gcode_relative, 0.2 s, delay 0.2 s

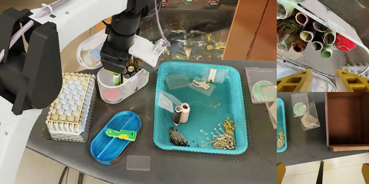R 275 -352 304, 47 1 -88, -1 -100 -1, 94. L 422 158 101, 11 20 -97, -99 9 -9, 27. Camera -124 -1 709, 60 12 -79, 18 -98 0

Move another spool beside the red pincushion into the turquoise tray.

T1 G91 G1 X0.0 Y0.0 Z0.0 A0.0 B0.0 C0.0 S94.0
T2 G91 G1 X0.2 Y0.0 Z0.7 A-0.1 B-0.1 C0.1 S26.8
